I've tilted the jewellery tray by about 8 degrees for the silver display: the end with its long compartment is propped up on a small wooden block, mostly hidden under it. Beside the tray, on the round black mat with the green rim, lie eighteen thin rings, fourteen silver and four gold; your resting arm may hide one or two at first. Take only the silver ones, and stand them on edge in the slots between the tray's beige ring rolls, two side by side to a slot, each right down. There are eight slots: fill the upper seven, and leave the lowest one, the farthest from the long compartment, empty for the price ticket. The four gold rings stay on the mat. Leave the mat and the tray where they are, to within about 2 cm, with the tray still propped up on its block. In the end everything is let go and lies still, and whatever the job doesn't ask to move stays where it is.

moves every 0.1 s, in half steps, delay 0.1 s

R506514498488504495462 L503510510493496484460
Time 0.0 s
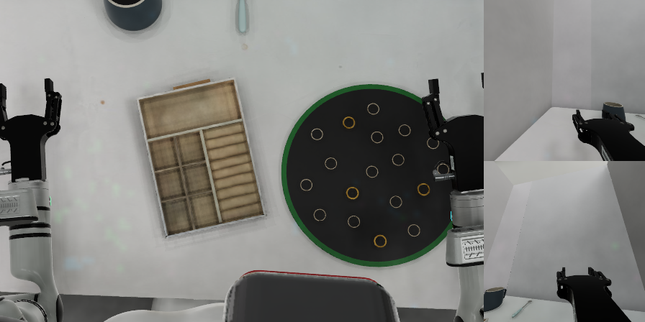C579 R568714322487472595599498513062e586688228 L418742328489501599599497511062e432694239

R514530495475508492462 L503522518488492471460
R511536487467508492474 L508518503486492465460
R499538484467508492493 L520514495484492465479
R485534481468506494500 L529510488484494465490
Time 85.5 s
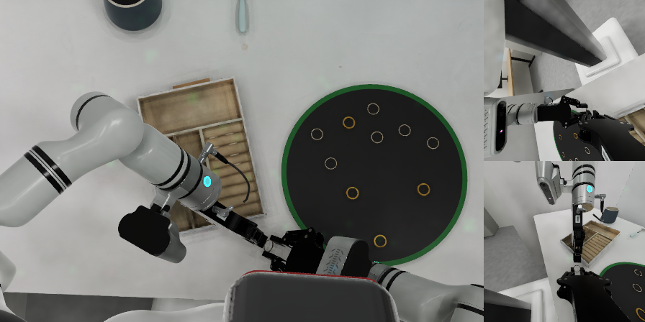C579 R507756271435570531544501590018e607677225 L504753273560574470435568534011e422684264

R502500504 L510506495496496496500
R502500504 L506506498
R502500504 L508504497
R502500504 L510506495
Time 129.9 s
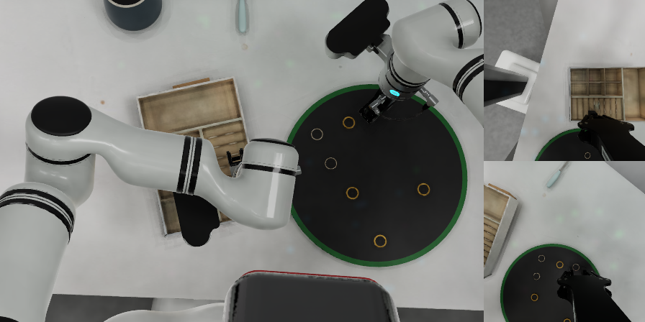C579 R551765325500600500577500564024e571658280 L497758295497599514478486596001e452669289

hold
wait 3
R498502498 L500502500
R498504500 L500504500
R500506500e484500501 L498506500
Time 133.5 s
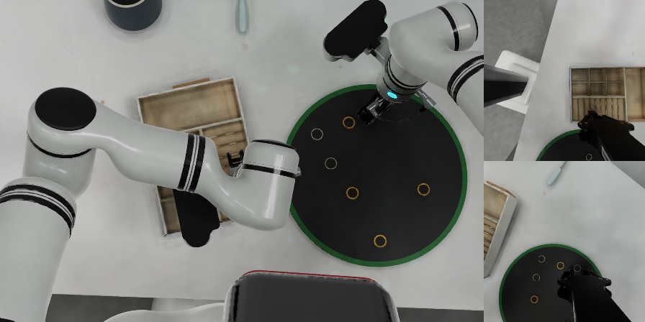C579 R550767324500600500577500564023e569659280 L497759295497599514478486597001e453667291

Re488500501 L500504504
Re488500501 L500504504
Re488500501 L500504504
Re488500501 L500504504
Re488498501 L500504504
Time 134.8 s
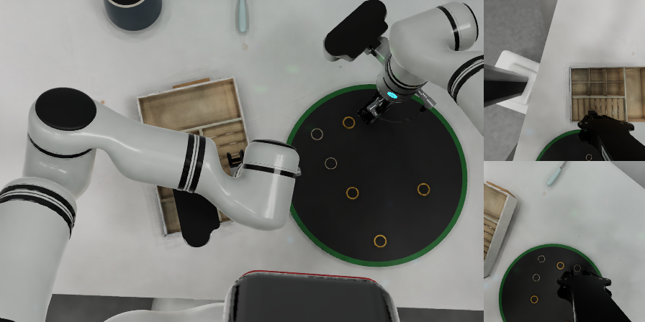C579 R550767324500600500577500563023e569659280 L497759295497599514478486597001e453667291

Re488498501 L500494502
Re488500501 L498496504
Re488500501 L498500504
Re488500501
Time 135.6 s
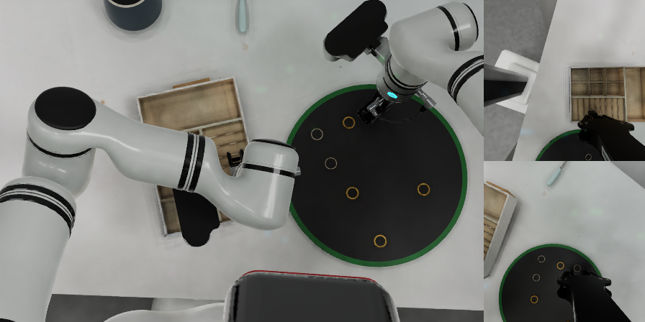C579 R550767324500600500577500564023e569659280 L496759295497599514478486597001e453667291

Re488500501 L500502502
Re488500501 L500500502
Re488500501
Re488500501
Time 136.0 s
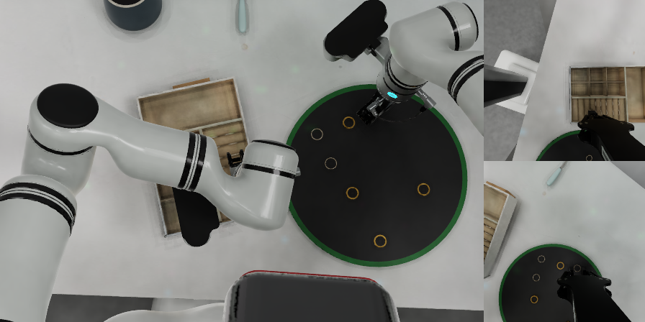C579 R550767324500600500577500564023e569659280 L497760295498599514478486597001e454666292

R500502500500500500495e486500501 L498504504500500502506
R500502502500500500495e486500501 L498510504
R500502500500500500492e484500501 L500512502
R498502500500500500493 L502510502
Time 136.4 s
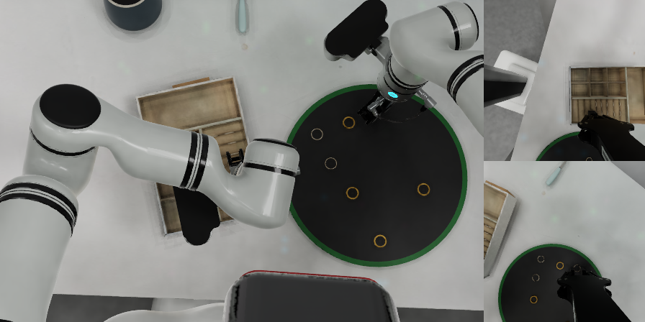C579 R551767325500600500577500563019e569659280 L496761295497599514478486597001e454666291

R500502500500500500494e488500501 L500506500
R500502500500500500495
R500502500500500500495e490500501
R500502500500500500506
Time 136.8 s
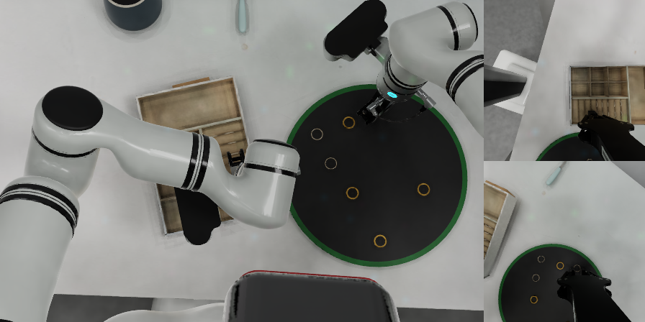C579 R550767325500600500577500563018e569659280 L496762296497599514478486597001e454666291

R498490500500496504500 L500498500500500500514
R498478500501492510500 L500494500500500500509
R491472485503490516500 L502474496495494492505
R480474465503490518500 L502456494489488487500
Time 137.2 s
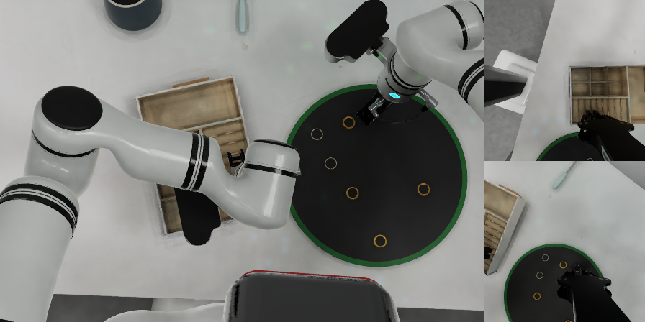C579 R548764323495600500575504566018e575658280 L497760295498599513478487597011e453666291

R471482452503488518500 L494464498487484487500
R469486454503488516500 L492476501487484487500
R469492452505490516500 L495484492487484485500
R467492452505490518500 L497484488487484485500
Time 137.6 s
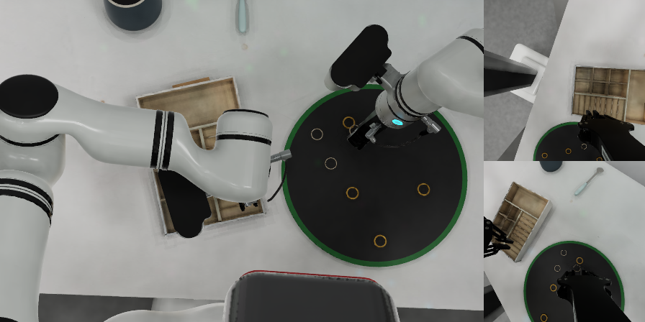C579 R541761313482598501568512572018e590660275 L497754294508600504467498594011e445663293

R467494450505490518500 L499486484485484487500
R465494452507492518500e537526455 L499488484485486487500
R465496450507492516500e533528452 L499492482485486487500
R465496450509494515500 L499494482485484487500
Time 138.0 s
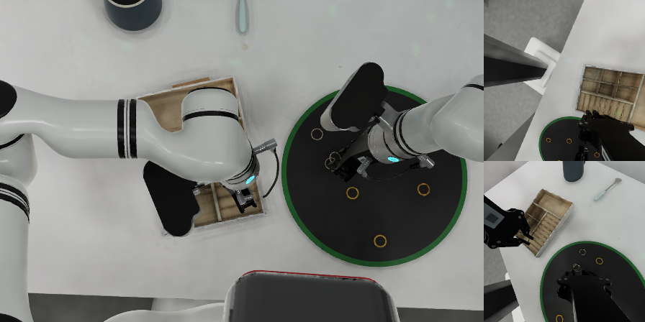C579 R533760302469595503561517578018e598664267 L498751290518598496458512590011e436664292

R461496451509494515500 L501494482485484487500
R464498448509494515500 L501494480485484487500
R463496450511494515500 L503496480483484487500
R465498450513494515500 L503496480483484487500
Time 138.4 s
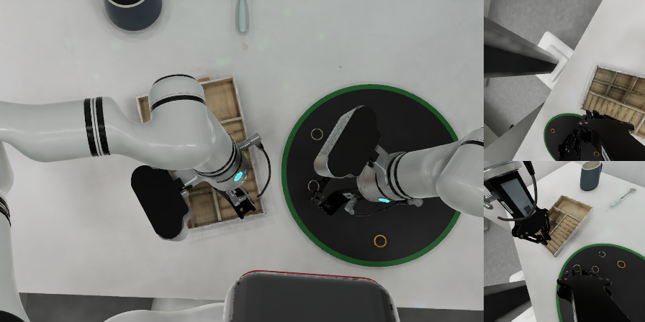C579 R524759291458590507555519581018e603669257 L499750286528595488451525583011e429665288

R463496452515494513500 L501498480483484489500
R461496451513496513500 L501498478483484489500
R463496460515496515500 L503498480483484489500
R472498468517496513500 L503500482483484491500
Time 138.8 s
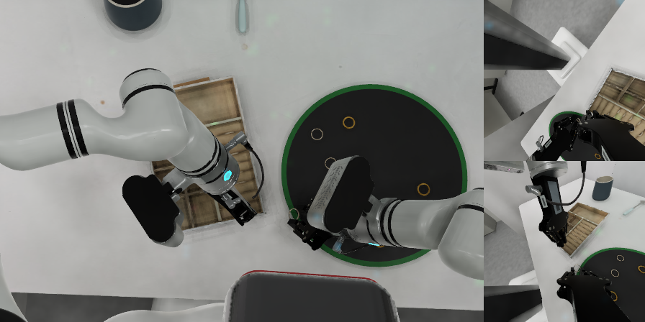C579 R517758281449585514550516585018e606674245 L500749282538590480445539574011e423668284

R478498473517496511500 L505502482483482491500
R478498477517496511500 L507502480483482489500e482524469
R483498483519496511500 L505504480483482491500e484524467
R485498487519496511500 L507504478481482491500
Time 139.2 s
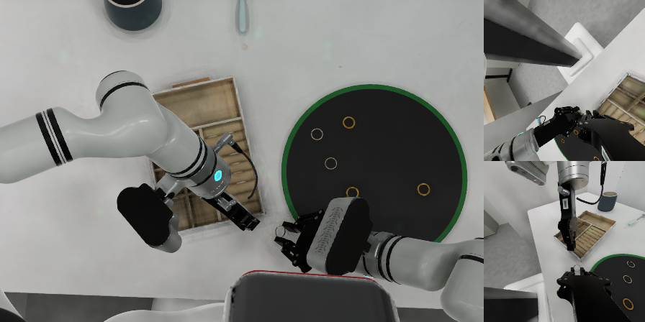C579 R512757275441578523546509588018e606677233 L501750279547585476440551562011e420671279

R491500491517498509500 L509504479481484491500
R495502492515498507500 L509506481481482491500
R495502490510498503500 L511506483483482491500
R497502492506498502500 L513508483484482493500
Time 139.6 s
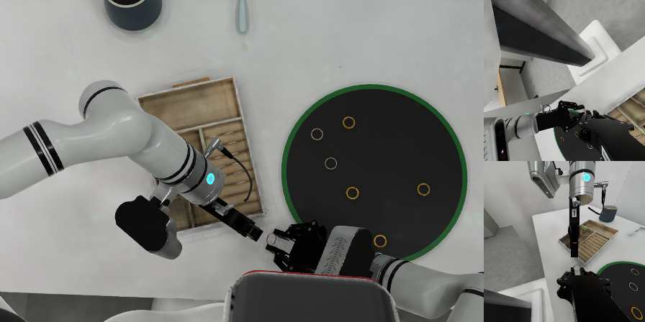C579 R509756273436571530544502590018e607678225 L502751275555579471437561547011e418675274

R491500493 L513508487485484493500
R492500495 L511508491485486493500
R496500496 L510508495490490497500
L512508495494494498500
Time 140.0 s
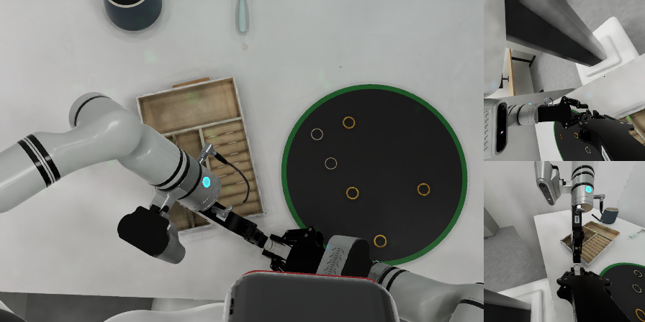C579 R507756271435570531543501590018e606678222 L504753273561573470435568534011e417678269

L510504497
R502502502 L506506496
R502502502 L508506495
L506506498
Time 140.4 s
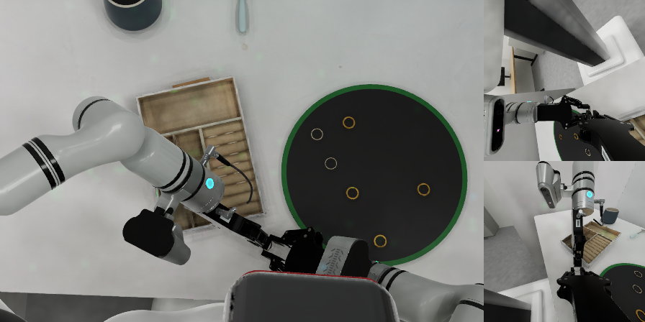C579 R507756271435569531543501590018e606678222 L506754272562572470435569532011e419679269

L504502500
hold
hold
hold
L502500500500498500489
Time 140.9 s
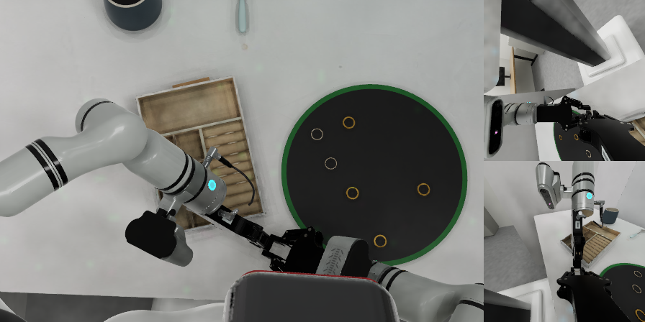C579 R507756271435570531543500590018e606678222 L506755272562572470435569532011e419680269

L502500500500498500489
hold
hold
hold
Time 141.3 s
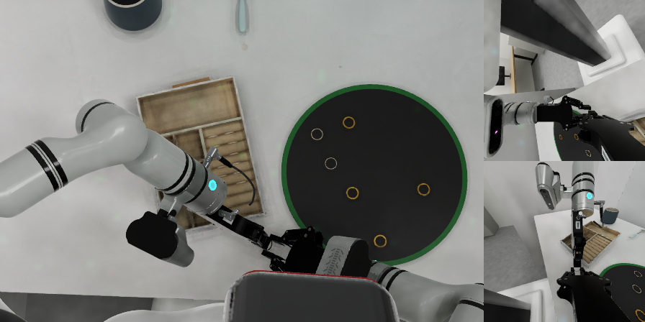C579 R507756271435570531543500590018e606678222 L506755272562572470435569531001e419680269

hold
R500500500500500500514
R500498500500500500506 L500498498
R519500513493504492500 L490496505508510505499
R536502526485506487500 L477494514517520513499
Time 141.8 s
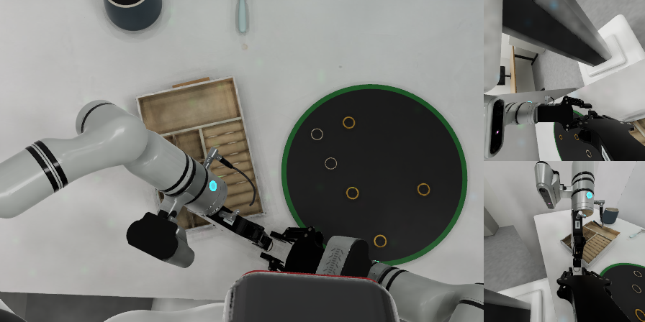C579 R508756271436571530544501590026e606678223 L506754271562573470435569532001e419679269

R539502544483506485500 L473492520521524517499
R533504550483506483500 L476492526523524516499
R526502554483506483500 L478492526521524517499
R522502555483506483500e490482597 L480492527521524517499
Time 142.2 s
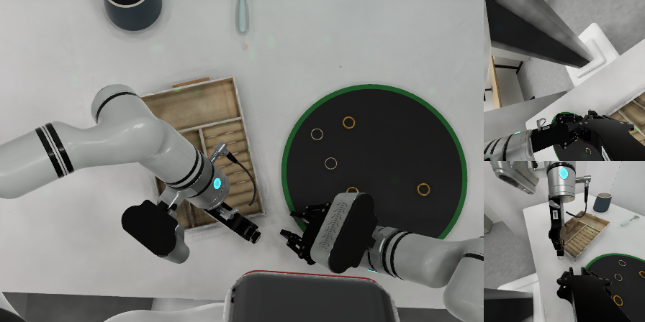C579 R516757280446581524549507587024e606677234 L501753274548583472434556551001e420675276

R520504555483506483500e484476597 L482492529523526516499
R522504559485504483500 L482492529523526516499
R522506557487506483500 L482492531521524515499
R518504557487508483500 L484492531521524515499
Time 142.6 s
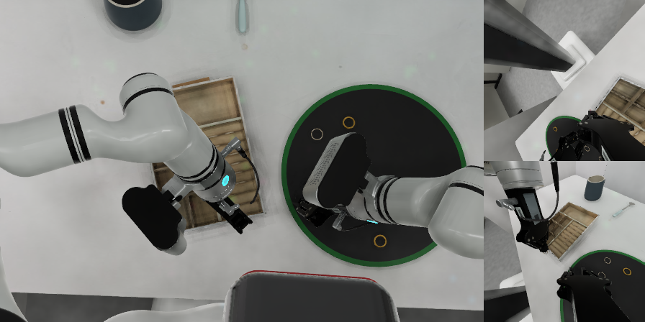C579 R521758292458589516554511583024e602673253 L497752279534592478439539569001e425669284

R516506555487508481500 L484494531521524517499
R514504557487508481500 L488496531521524517499
R511506547489508481500 L490498531521524515499e535492518
R509506542489510481500 L490498531521524515499e535494514
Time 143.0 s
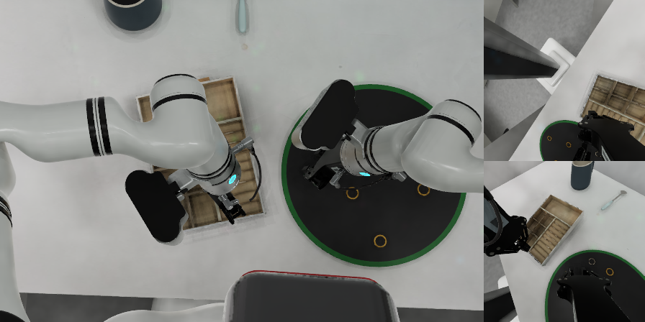C579 R525760304471595510561510579024e592669266 L493751286519597487448521583001e431665289

R504506530489510481500 L492502527521524515499
R504504528491510481500 L494504526521524515499
R501504520491510481500 L495506522521524517499
R501504518491512481500 L497508520521524517499
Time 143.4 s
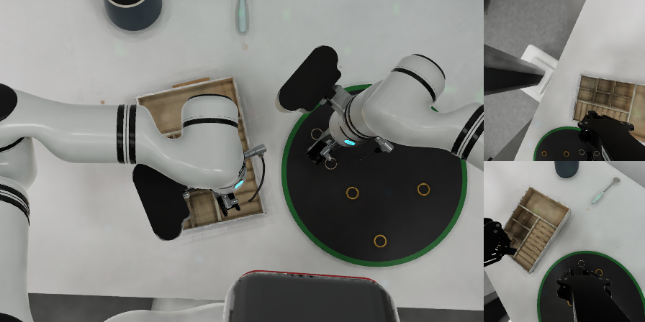C579 R527761311486599505568506573024e580665275 L491753291507600500461503592001e438665291

R499504512493510482500 L503510514519522513499
R499504510495508484500 L503510510517518511499
R496502504495504492500 L504504504508510505499
R496504502498502496500 L506506502504506502499
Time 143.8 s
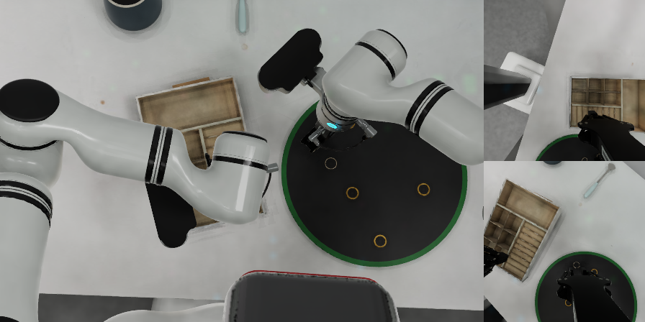C579 R528762313498600500574501568024e567662278 L490755293498599511474489596001e446665292

R500506506498502496500 L502510504504506504499
R498504504 L504506502
R496506502 L504506502
R496510500 L502510502
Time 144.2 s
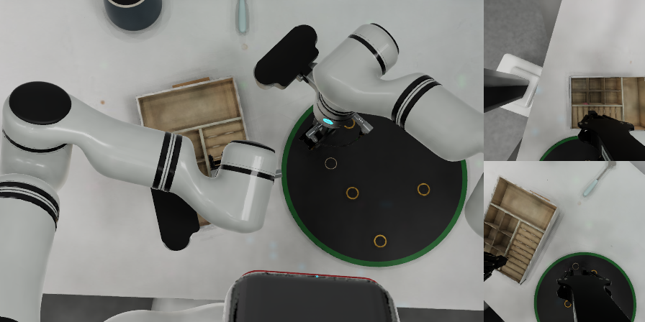C579 R528764314500600499574500567024e563661279 L490756293497599513477487596001e448666292

R496508500 L502508502
R496502498
hold
Re496492506
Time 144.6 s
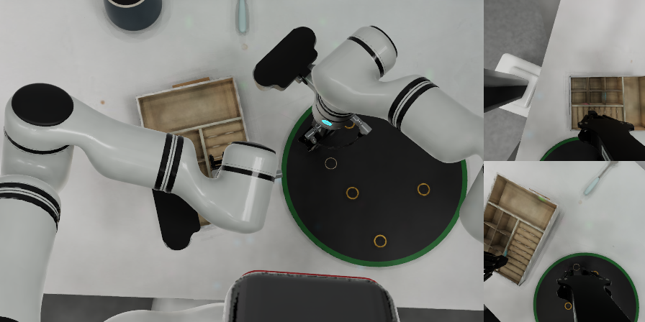C579 R528765314500600499574500567024e562661278 L490757293497599513478486596001e448666292

Re496492506
R498496506
hold
hold
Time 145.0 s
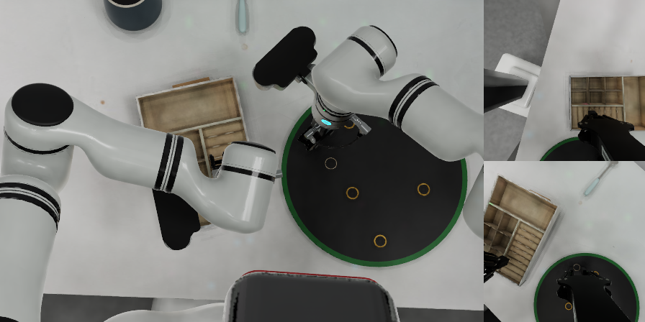C579 R528765314500600499574501567024e562661279 L490757294497599513478486597001e448666292

hold
hold
hold
hold
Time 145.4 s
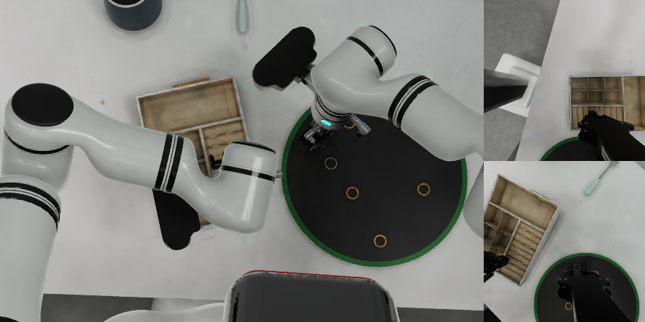C579 R528765314500600499574501567024e562660279 L490758294497599513478486597001e448666292

hold
R500502500 L500502500
R500504500
R500506498 L500504500
